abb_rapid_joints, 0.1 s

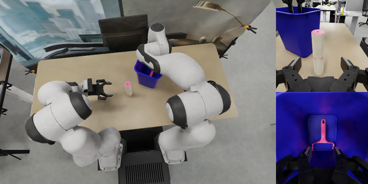R joints 6 1 3 -126 0 127 -8, 529 -138 242, 0 0 -100, -47 -88 0, 45. L joints 28 5 -2 -149 -62 99 109, 372 168 187, 7 -94 -34, -100 -8 1, 80. Camera -37 3 1193, 35 -2 -94, -10 -100 -2
T_ROB_R: MoveAbsJ [6.4,1.4,2.8,-125.6,-0.2,127.4,-7.5], vmax, fine, tool0;
T_ROB_R: g_MoveTo 45.0;
T_ROB_L: MoveAbsJ [28.0,4.5,-2.2,-148.8,-62.4,99.0,109.2], vmax, fine, tool0;
T_ROB_L: g_MoveTo 79.8;

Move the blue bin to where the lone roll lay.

T_ROB_R: MoveAbsJ [4.7,-6.6,0.4,-126.2,-0.1,119.7,-11.7], vmax, fine, tool0;
T_ROB_L: MoveAbsJ [35.1,-7.1,4.8,-153.2,-51.6,94.5,104.8], vmax, fine, tool0;
T_ROB_L: g_MoveTo 79.7;
